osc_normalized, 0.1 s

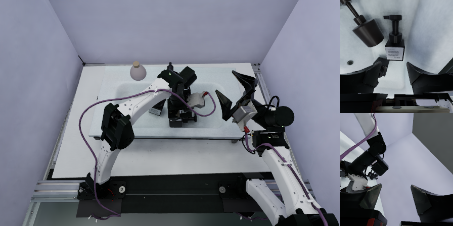R 289 -179 376, 53 81 26, 20 -42 89, 85. L 329 -16 127, 8 -26 -96, -100 -1 -8, 79. Camera -112 12 854, 51 0 -86, 0 -100 0

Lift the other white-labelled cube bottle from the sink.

[0.000, 0.000, 0.000, 0.000, 0.000, 0.000, -0.80, -0.011, 0.014, -0.043, 0.049, 0.038, -0.010, -0.63]
